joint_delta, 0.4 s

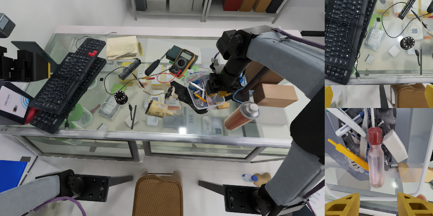R joints 16 121 100 -73 -8 8, 367 -182 91, -10 11 -99, 12 -99 -12, 35. L joints 14 76 98 -84 7 11, 268 354 321, 47 -1 -88, 1 -100 2, 93. Camera 67 4 585, 42 4 -91, 6 -100 -2

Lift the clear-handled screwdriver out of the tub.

R506496459555499506499
